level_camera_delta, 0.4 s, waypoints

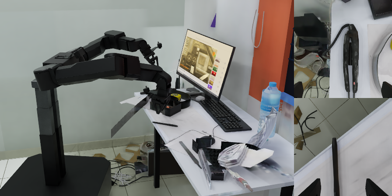R 68 650 1592, -12 99 7, 41 -2 91, 47. L 54 523 2086, 52 84 17, 25 4 -97, 84. Camera 725, 0 34 94, 100 0 0

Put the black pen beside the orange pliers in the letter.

R493520494500497504501 L500500500500500500501
